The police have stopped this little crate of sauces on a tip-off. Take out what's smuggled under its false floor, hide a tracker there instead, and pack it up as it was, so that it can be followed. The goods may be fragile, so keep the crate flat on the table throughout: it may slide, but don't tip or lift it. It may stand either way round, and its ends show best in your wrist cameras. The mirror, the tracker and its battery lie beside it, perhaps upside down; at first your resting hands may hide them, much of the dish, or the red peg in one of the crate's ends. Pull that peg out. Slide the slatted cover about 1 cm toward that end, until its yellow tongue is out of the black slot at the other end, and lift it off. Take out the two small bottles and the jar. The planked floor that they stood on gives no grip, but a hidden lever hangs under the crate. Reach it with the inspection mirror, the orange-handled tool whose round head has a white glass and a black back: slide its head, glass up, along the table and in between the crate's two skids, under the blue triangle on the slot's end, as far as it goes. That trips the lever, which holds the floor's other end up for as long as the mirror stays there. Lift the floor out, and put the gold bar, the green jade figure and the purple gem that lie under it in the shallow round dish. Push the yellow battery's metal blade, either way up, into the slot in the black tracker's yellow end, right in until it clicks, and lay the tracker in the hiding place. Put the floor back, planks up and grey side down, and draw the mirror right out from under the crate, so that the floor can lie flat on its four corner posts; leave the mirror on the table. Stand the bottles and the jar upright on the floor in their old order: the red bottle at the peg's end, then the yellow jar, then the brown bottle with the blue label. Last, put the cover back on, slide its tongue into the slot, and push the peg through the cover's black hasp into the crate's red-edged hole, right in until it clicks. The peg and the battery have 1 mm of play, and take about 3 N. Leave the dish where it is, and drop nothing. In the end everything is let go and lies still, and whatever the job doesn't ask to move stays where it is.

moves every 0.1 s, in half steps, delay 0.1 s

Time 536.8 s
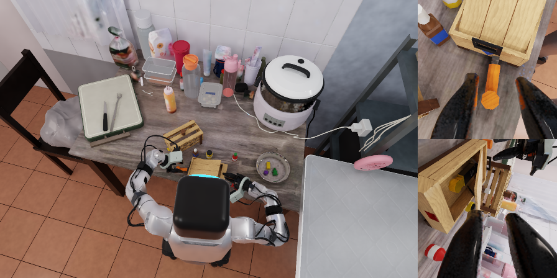C560 R519768358423535553464407508022e566751293 L471786376564576506509500400037e433733331

hold
hold
R495496509490510506525 L504510502500504509500
R492492520479520514525 L506518501499508520500
R488488527471526521514 L506526501498512530500
R485490528468526522500 L503530499498512533500
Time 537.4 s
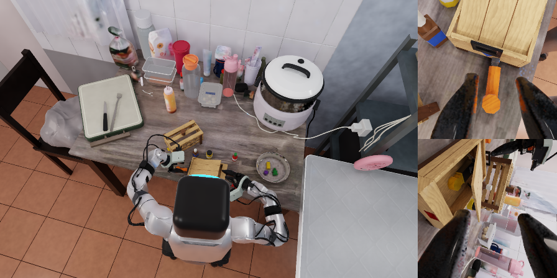C560 R518767360425536556468407518046e565751293 L472787376560580504506500400037e435733332

R485490528470526523500 L504532497498514533500
R485490528470528523500 L500532500498514533500
R487490529468528522500 L504528502500508522500
R487490529468528522500 L502526501498502512500
R488492527469526520500 L499518502
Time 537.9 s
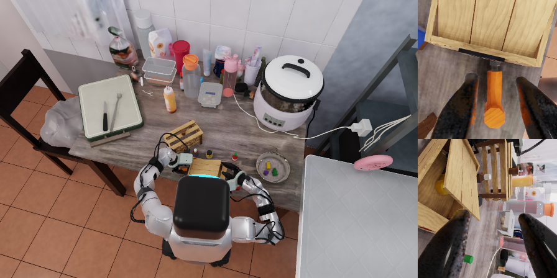C560 R516764367432538563490410543047e562755296 L474793376544590498497500400037e441733336

R486496527469526520500 L499510502
R488498527469528520500 L497504501501502503462
R486500527469528520500 L500502500501502503462
R488504527467528519500 L501502498502502501477
R488506527468528517500 L501502498502502501486
